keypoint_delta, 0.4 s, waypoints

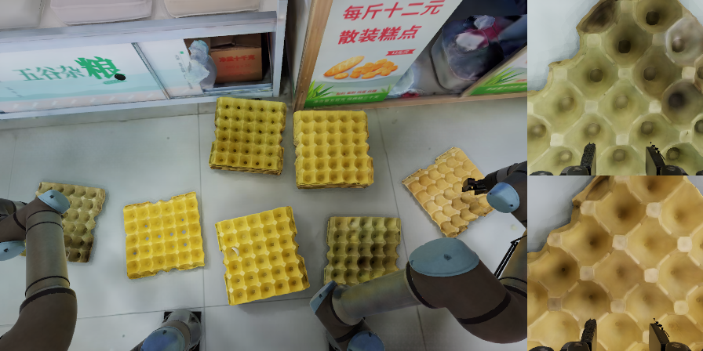R 780 1069 217, 0 100 0, -98 0 22, 44. L -784 1074 110, 0 100 0, -78 0 -62, 41. Camera 1177, 0 97 25, 100 0 0

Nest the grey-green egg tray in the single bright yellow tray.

R500500500 L495557501497499496503499503
